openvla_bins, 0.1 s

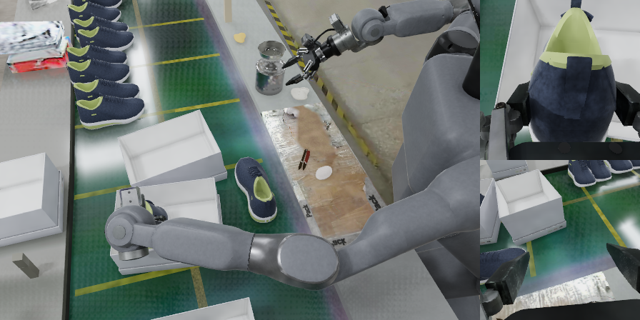R 151 -283 1260, -80 42 43, -6 -76 64, 88. L -263 181 1037, -16 14 98, 97 -16 18, 68. Camera 1039, 0 -65 -76

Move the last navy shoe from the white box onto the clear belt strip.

128 128 128 128 128 128 255 133 125 127 129 131 129 80
